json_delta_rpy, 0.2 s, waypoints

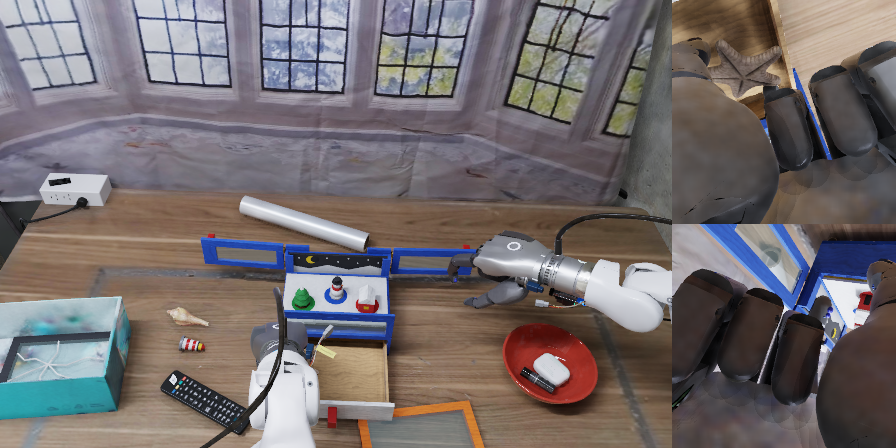R 606 -216 152, 23 34 -91, -80 -47 -37, 33, tips -50 -139 237, -46 -183 236, -17 -140 136, 2 -141 135, 18 -144 125. L 496 70 61, 1 0 -100, 88 48 1, 51, tips -65 135 229, -65 199 229, -28 144 137, -6 148 132, 11 151 128. Camera -40 31 918, 72 -2 -69, 0 -100 3

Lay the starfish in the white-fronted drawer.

{"right": {"position": {"x": 0.0, "y": 0.1, "z": 0.0}, "rotation": {"roll": 0.1, "pitch": 0.0, "yaw": 0.1}, "grip": 0.39, "thumb": {"thumb_x": 0.2, "thumb_y": -0.4, "thumb_z": -0.1}, "index": {"index_x": 0.2, "index_y": 0.6, "index_z": -0.1}}, "left": {"position": {"x": -0.6, "y": -2.0, "z": -11.8}, "rotation": {"roll": -0.1, "pitch": 0.2, "yaw": 0.2}, "grip": 0.46, "thumb": {"thumb_x": 0.0, "thumb_y": -0.1, "thumb_z": 0.0}, "index": {"index_x": -0.1, "index_y": 0.1, "index_z": 0.0}, "middle": {"middle_x": 0.0, "middle_y": -0.1, "middle_z": 0.1}, "little": {"little_x": 0.0, "little_y": 0.1, "little_z": -0.1}}}
